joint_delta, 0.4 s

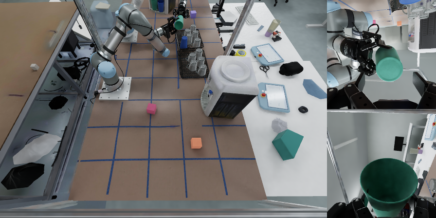R joints 130 -36 94 -253 -107 78, 561 171 259, 90 38 21, 24 -4 -97, 71. L joints -64 -129 -75 -156 35 4, 574 261 261, -16 -99 0, 98 -16 6, 87. Camera 432 -1123 1004, -2 48 -88, 100 0 -2

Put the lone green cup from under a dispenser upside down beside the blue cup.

R513513468517488499460 L486506489505486500501
